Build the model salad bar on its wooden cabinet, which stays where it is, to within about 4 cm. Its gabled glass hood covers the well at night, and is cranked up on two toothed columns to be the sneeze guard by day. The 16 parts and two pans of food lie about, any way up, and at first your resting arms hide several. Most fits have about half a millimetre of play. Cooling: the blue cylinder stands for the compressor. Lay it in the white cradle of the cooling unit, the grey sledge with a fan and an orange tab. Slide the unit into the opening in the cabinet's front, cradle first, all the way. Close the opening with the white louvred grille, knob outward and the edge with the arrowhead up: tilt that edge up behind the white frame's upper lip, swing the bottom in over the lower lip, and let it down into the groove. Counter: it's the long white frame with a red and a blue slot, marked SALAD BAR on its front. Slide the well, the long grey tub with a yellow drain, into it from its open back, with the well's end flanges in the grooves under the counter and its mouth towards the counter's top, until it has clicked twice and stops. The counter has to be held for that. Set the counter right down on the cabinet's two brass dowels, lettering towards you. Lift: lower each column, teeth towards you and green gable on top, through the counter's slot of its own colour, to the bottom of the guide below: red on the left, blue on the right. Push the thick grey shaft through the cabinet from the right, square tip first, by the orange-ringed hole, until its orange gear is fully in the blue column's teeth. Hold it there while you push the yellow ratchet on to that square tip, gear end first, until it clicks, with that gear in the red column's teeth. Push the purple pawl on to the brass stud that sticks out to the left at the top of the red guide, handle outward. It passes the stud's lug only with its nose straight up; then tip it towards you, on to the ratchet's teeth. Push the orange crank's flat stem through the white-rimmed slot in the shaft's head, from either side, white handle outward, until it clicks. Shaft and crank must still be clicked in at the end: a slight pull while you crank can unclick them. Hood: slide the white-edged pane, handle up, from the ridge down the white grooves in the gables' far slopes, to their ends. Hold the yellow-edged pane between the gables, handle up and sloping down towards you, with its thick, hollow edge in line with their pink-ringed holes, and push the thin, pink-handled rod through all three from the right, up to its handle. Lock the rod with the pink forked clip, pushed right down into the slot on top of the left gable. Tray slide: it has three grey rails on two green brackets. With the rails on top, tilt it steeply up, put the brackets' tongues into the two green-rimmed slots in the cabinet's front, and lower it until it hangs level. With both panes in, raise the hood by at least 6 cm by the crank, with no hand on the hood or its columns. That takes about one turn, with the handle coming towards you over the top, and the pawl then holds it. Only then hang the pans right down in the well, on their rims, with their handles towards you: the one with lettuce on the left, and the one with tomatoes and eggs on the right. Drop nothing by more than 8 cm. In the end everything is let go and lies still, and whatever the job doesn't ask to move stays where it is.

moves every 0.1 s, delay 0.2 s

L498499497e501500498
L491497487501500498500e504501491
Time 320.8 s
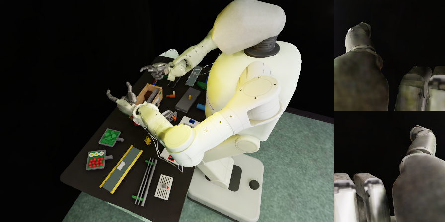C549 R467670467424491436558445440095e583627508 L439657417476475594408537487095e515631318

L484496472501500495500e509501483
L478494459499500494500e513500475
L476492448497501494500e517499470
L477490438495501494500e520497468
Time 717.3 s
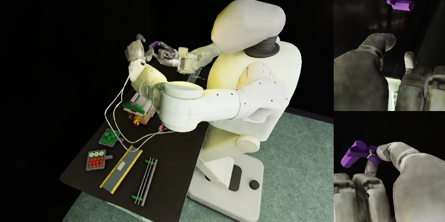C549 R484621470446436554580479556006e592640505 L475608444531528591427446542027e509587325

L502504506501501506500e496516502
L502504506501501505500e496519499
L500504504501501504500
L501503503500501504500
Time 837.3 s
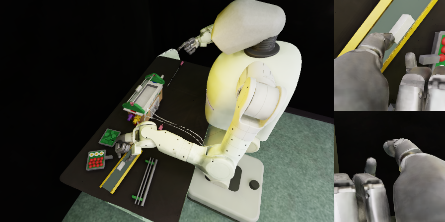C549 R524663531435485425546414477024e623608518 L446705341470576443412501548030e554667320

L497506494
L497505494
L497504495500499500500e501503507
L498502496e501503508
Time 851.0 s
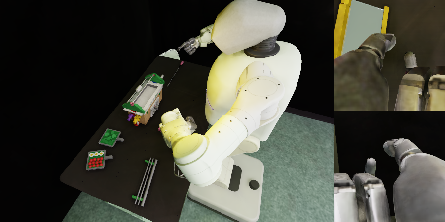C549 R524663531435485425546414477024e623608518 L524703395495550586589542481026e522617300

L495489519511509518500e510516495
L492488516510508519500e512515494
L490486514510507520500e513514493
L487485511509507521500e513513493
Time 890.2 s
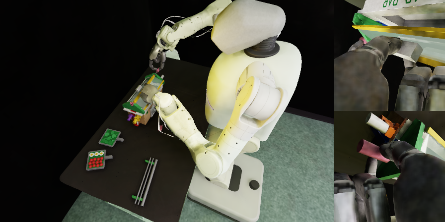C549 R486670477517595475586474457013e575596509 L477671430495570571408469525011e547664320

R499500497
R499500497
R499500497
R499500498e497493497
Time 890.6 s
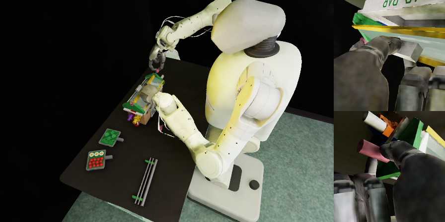C549 R486670476517595475587474457013e574595508 L477671430495570571408469525011e547664320

R499501498e497492497
R499500497
R499500497
R499500497
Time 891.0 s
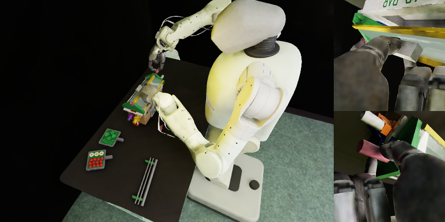C549 R485670475517595475587474457013e573593507 L477671430495570571408469525011e547664320

R499500498
R499501498
R499501497e496493496
R499500496e496491496
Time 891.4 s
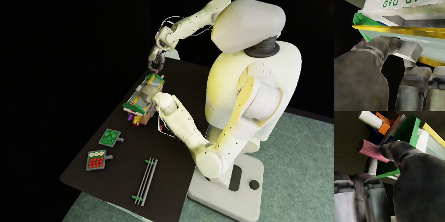C549 R485670474517595475587474457013e572593507 L477671430495570571408469525011e547664320

R500500500
R500500500
hold
hold
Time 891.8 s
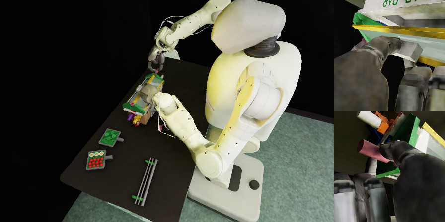C549 R485670474517595475587474457013e572591506 L477671430495570571408469525011e547664320

hold
R500500498
R499500497
R499500496
R500500500
R500500500
hold
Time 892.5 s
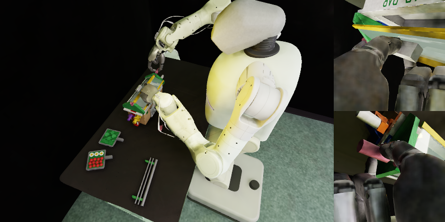C549 R485670474517595475586474457013e571591506 L477671430495570571408469525011e547664320

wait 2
R499500499
R499500498
R499500496
R500500500
R500500500
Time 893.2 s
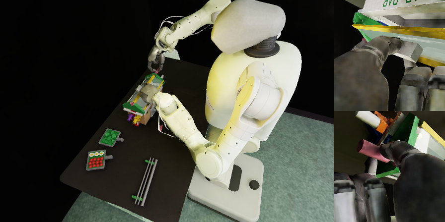C549 R485670473517595475586474457013e571591506 L477671430495570571408469525011e547664320

hold
hold
hold
R499500499
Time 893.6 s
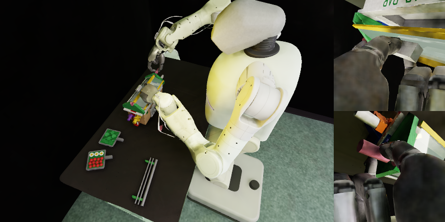C549 R484670473517595475586474457013e571591505 L477671430495570571408469525011e547664320

R499500497
R499500497
R500500500
hold
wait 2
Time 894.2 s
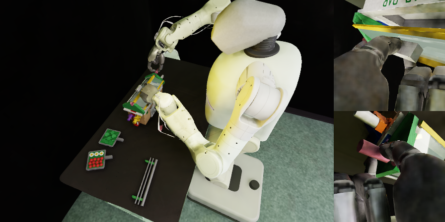C549 R484670473517595475586474457013e571591505 L477671430495570571408469525011e547664320

hold
R499500498
R499500497
R499500496
R500500500
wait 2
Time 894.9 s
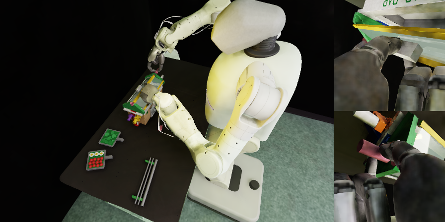C549 R484670473517595475586474457013e571591505 L477671430495570571408469525011e547664320

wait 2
R499500498
R499500497
R498500496
R500500500
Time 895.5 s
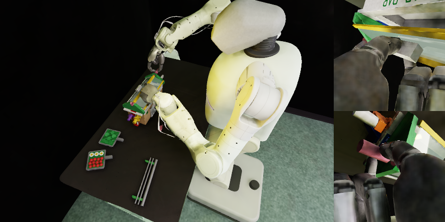C549 R484670473517595475586474457013e571591505 L477671430495570571408469525011e547664320

R500500500
hold
hold
hold
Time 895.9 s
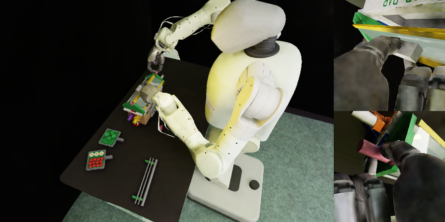C549 R484670472517595475587474458013e571591505 L477671430495570571408469525011e547664320

R499500499
R499500498
R499500497
R499500497
R498500496e496493495
R498500496e495491494
R500500500
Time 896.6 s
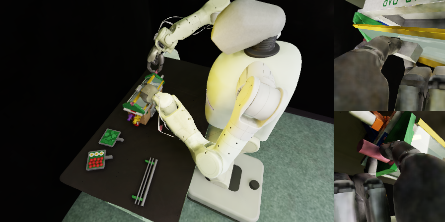C549 R484670471517595475586473457013e570591505 L477671430495570571408469525011e547664320

R500500500
hold
hold
hold
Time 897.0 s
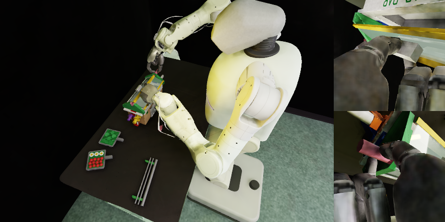C549 R483670471517595475587474457013e569589503 L477671430495570571408469525011e547664320

L500502500501500504491
L499504500502500508491
L499504500502500510491
L500503500501500507491
Le494495494
Le493495495
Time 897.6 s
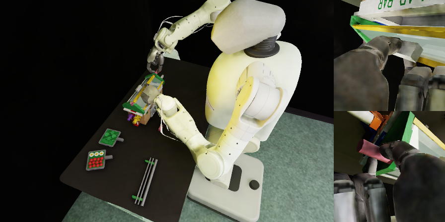C549 R483670471517595475587474457013e569589503 L477672430488568573412459524011e548664319

hold
hold
hold
L500500500500500500519
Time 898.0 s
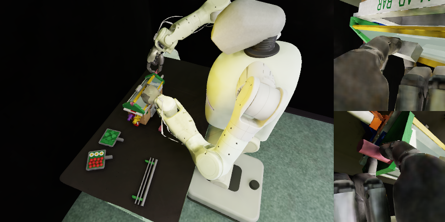C549 R483670471517595475587474457013e569589503 L477672430487567573413457524011e546663318

L500500500500500500519
L500500500500500500514
hold
hold
hold
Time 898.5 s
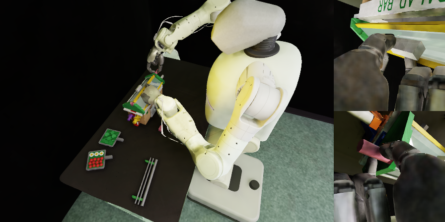C549 R483670471517595475587474457013e569589503 L477673430487568573413458524026e546663318

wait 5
R500500500500500500518
R500500500500500500518
R500500500500500500513
hold
hold
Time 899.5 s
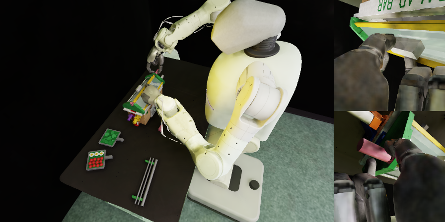C549 R483670471517595475587474457025e569589503 L477673430487567573413458524026e546663318

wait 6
R501499501500500500492
R501499501500500500492
R501499501500500500483
R501500501500500500487
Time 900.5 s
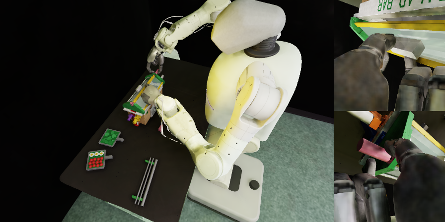C549 R484670471517595475587474457023e569589504 L477673430487567573413458524026e546663318

hold
hold
hold
hold
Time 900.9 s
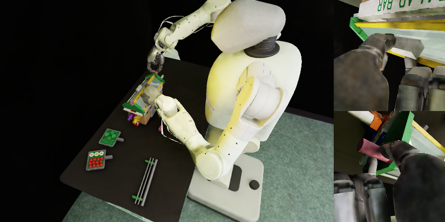C549 R484670471516595475587474457013e569589504 L477673430487567573413458524026e546663318

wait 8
R499500498
R499500497
R499500497
R498500497
R498500496e495492494
R499500497e495491494
R499500498
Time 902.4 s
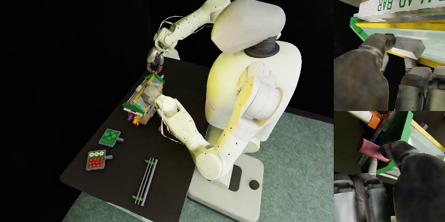C549 R483670470517595475587474457013e569588503 L477673430487567573413458524026e546663318

hold
hold
hold
R500500499500500500518
R500500499500500500518
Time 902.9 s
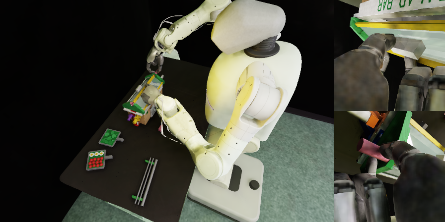C549 R483670469516595475587474457013e568586502 L477673430487567573413458524026e546663318

R500500499500500500511
hold
hold
hold
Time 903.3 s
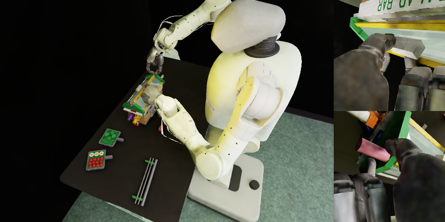C549 R483670469517595475587474457026e568586502 L477673430487567573413458524026e546663318

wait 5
R499489504
R498478508
R497474508
R497475507
R498485504
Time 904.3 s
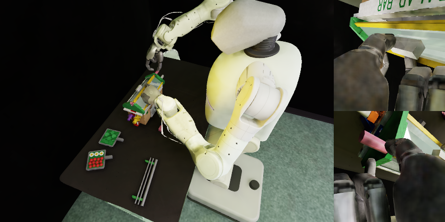C549 R482664471517595475587474457026e569584502 L477673430487567573413458524026e546663318

R500496501e499494497
Re499495497
hold
hold
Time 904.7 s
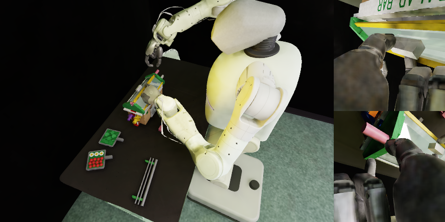C549 R482659472517595475586474457026e570581502 L477673430487567573413458524026e546663318

R502501508498503499500e503501502
R510503528494510496500e513505511
R523506553489519493500e526510521
R535510570483526492500e539514527
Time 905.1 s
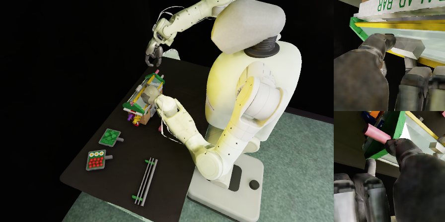C549 R483659475517594472584471454027e572582503 L477673430487567573413458524026e546663318

R546512577479529492500e547517528
R554514575477531493500e553519525
R557514568478530495500e553519520
R555512557480526496500e549517513
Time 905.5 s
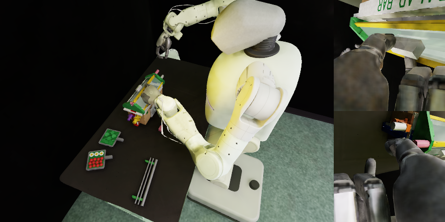C549 R499663504510581442558448438027e588587513 L477673430487567573413458524026e546663318

R545509541484520498500e539514508
R528506524490512499500e524509504
R511502509496505500500e510503501
R503500501
